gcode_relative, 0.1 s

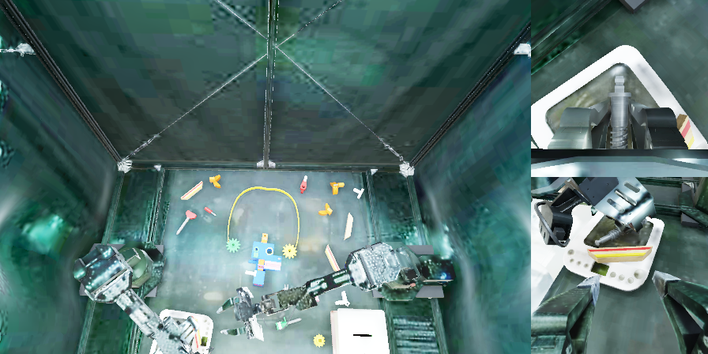R -174 129 100, -26 90 -34, 96 28 1, 48. L -199 296 44, 29 30 -91, 73 -68 1, 16. Camera -226 20 1231, 44 -2 -90, 1 -100 2

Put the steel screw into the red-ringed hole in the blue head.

T1 G91 G1 X0.3 Y-0.9 Z-1.9 A0.0 B0.0 C0.0 S48.7
T2 G91 G1 X-0.4 Y0.2 Z5.7 A-0.1 B0.2 C0.0 S0.0
